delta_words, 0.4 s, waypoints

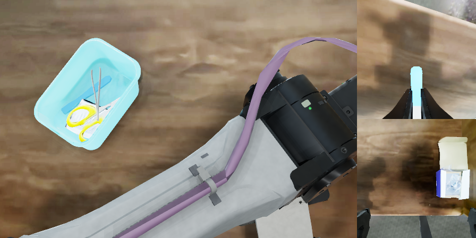R 261 391 121, 3 89 46, 100 -2 -3, 90. L 43 619 107, -7 100 1, -97 -6 -25, 7. Camera 700, -8 95 31, 100 8 0

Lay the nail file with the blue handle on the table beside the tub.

R right 0 L right 25 down 41 near 15 tipnear 2 cw 14 tipleft 3 close 5
